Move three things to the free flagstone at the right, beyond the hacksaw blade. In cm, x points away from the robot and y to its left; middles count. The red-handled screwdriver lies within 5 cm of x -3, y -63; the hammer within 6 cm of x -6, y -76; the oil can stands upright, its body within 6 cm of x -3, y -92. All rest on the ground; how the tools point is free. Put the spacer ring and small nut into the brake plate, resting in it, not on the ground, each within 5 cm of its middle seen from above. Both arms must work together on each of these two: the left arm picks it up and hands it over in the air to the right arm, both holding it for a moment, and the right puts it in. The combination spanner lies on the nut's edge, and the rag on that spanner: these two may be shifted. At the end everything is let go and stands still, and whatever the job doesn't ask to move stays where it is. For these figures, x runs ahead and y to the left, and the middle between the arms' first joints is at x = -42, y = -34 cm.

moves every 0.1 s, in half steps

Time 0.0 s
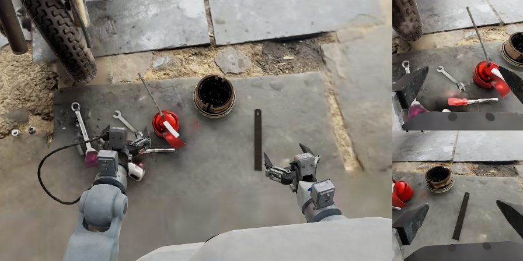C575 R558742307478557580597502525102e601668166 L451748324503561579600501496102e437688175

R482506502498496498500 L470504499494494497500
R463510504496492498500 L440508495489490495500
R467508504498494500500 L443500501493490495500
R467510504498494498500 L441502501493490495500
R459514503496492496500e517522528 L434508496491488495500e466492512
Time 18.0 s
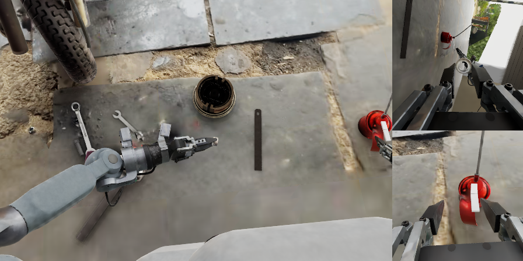C575 R642764319490571569599503512059e656629230 L513740309595518526513403520024e395667240

R429470468489476507500
R428474478493478507500
R457486487495488505500
R453494486495486507500
R439490487495480507500
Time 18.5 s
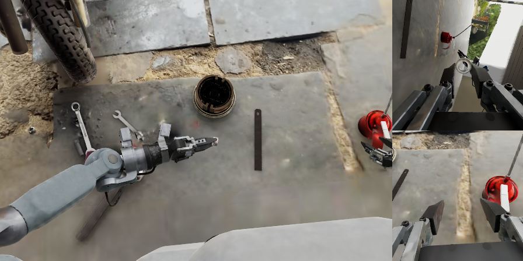C575 R629759316476574563596509526059e656619237 L513740309595518526513403520024e395667240

R430486492495476507500
R428484494497476510496
R430480498499476512500
R430482496499478510500
R432482498501478510500
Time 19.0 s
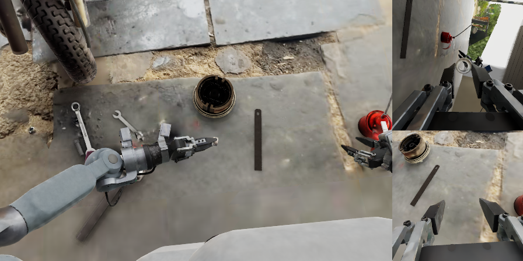C575 R609755313455572553586519548056e656619237 L513740309595518526513403520024e395667240

R426482495501478512500
R432482498501480512500
R430480500503478512500
R430480500505478513500
R434482500504480515500
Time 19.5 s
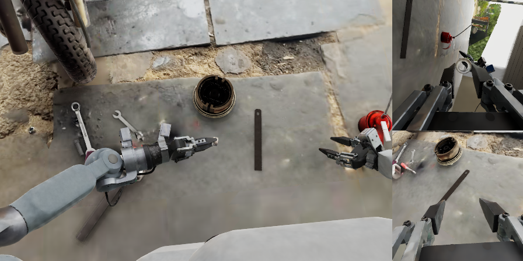C575 R592751311439566543573526563056e656625233 L513740309595518526513403520024e395667240

R434482500506482515495e494554465
R435482503507482513495
R436482501507482513500
R435482503508482515500
R434484498508482517500
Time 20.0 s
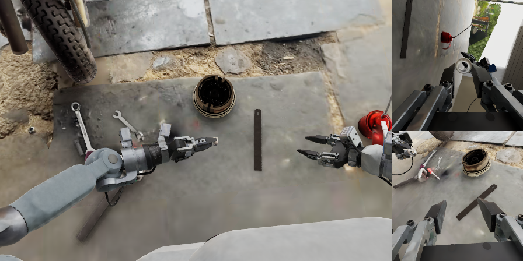C575 R572746309422553533554532578051e653640226 L513740309595518526513403520024e395667240

R438486499506484515500
R438486499508484515500
R434484496510484515500
R434486496508484515500
R434486498510484517495
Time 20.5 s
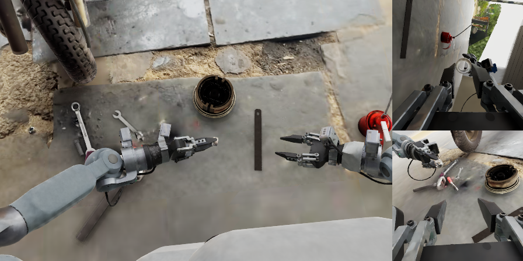C575 R554742307411539523536532588051e648655226 L513740309595518526513403520024e395667240

R433488502512486519495
R436492501510488517500
R436494501510488517500
R435496503512488518500
R441500503510490515500
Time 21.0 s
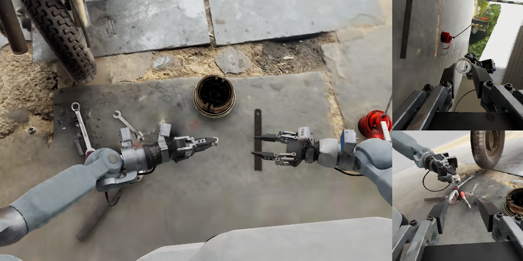C575 R539739307404522516522528594047e640669228 L513740309595518526513403520024e395667240

R465500504505494511500e467540506
R471502505505496509500e469536504
R471504507505496509500
R471504505505496509500
R477506503505496507500
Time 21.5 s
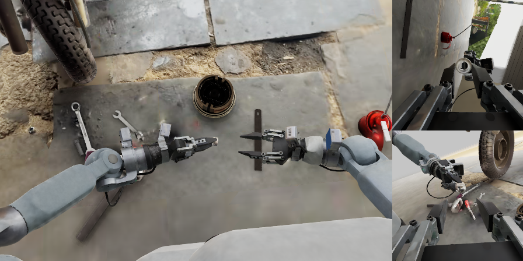C575 R529739307401512512514524596047e632678230 L513740309595518526513403520024e395667240

R482504502504496504500
R486504502
R488504503502498504500
R486504500
R486504502502498504500
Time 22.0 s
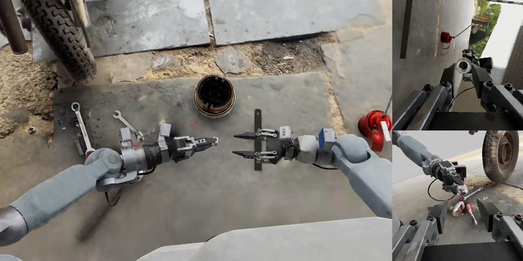C575 R525739307401508509511522597047e628682232 L513740309595518526513403520024e395667240

R488502503
R494504501
hold
hold
hold
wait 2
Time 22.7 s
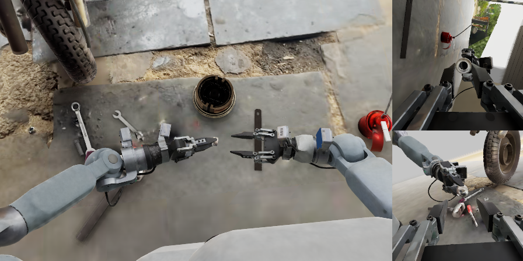C575 R524739308401507509510522597047e626683232 L513740309595518526513403520024e395667240

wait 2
R479500504
R465502508
R469498508
R475498507
R477500507
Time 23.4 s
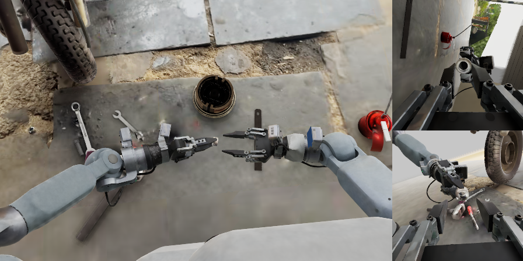C575 R517740308401507508510522597047e624685234 L513740309595518526513403520024e395667240

R475498505
R487496505
R489496505
R487500507
R483498504
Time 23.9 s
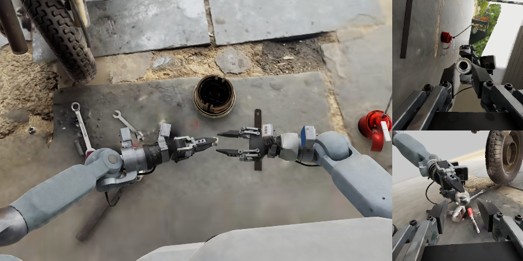C575 R514740309401507508510522597047e622687234 L513740309595518526513403520024e395667240

R490500503
R489498505
R487498505
R491498505502502500460
R496498504502502500460
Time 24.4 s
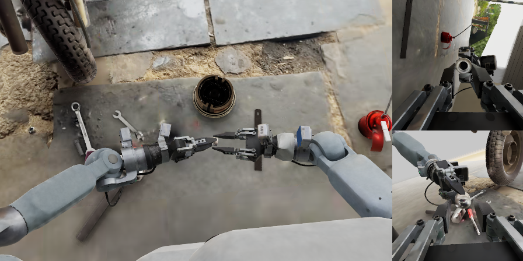C575 R511740309401507509510521597030e621688234 L513740309595518526513403520024e395667240

R498498504502500500464
R498498502500500500477
R498498502500500500477
R500498500500500502477
hold
hold
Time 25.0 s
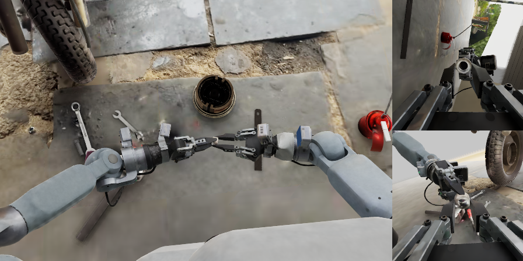C575 R511740309401507509510521597023e621688235 L513740309595518526513403520024e395667240

hold
hold
L500500500500500500514
L500500500500500500514
L500502500500500500511
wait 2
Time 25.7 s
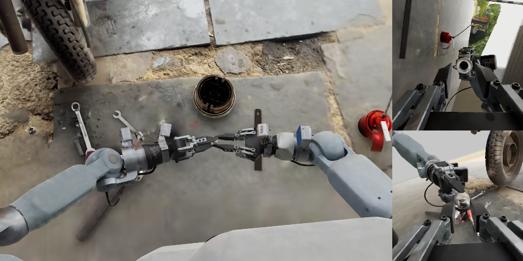C575 R511740310401506509510521597023e621688235 L514740309595517526513403520035e395667239

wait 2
R509508507501500494490 L468498494
R517514512499500488490 L441494487498498502500
R516512516499502490490 L439498489
R506506521499504488490 L444496496489498505508
R501510526500502484490 L437500501481498508508
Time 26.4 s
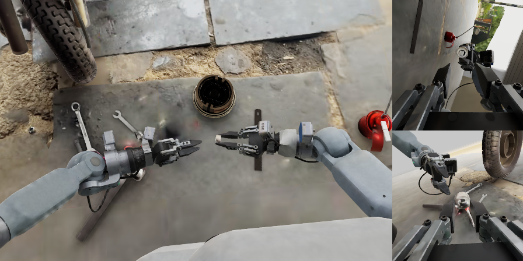C575 R514743312402516509512522597023e623686236 L501740307594522526515405526040e390660236

R497504528500502484490 L429500508482496512506
R494506534500502482490 L432504514478494514509e474450501
R494508534501502478490 L434506516474492515508e477450505
R497502528500502486490 L456504511485496510506
R495502526500500486490 L456502511485496510509
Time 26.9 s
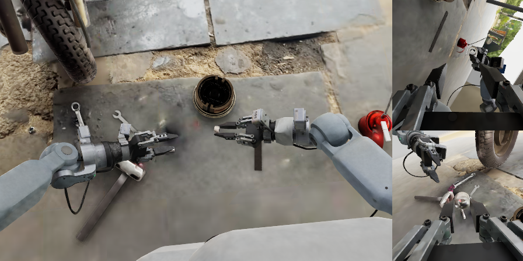C575 R513745319405530509516520597023e625684240 L486742309590536525523413543050e385651235

R496512532499502478490 L442510513474492515508
R497502528502502486490 L450504516484494512505
R495502528502502486490 L456502515485492510509
R496514532499502478490 L442510515476488515508
R495502528502502486490 L452504513484492512506
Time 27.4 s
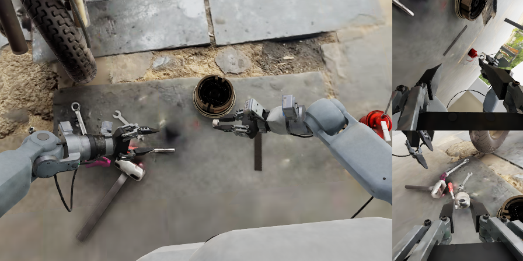C575 R513748325412547509520519596023e625683246 L471746312582552523529428563064e382645234

R495500528502502486490 L454502515485492510509
R497514530498502480490 L440510515478488516508
R493500527502502486490 L450506518486490513505
R493502529502502486490 L450506516490488513509
R498506518501500490490 L471504509487492507508
